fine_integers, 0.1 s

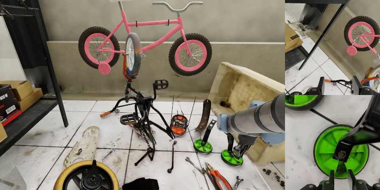R 330 -612 62, 0 0 -100, 31 -95 0, 25. L 444 283 736, 84 4 -55, 38 -76 52, 48. Camera -127 -11 705, 88 -15 -45, -17 -99 0
32982,-61155,6205,30997,4950,47,2517,44423,28278,73625,23667,8915,13035,4824

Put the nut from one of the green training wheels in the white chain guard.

32897,-61533,5681,30998,4999,19,2537,44420,28281,73628,23668,8911,13030,4821
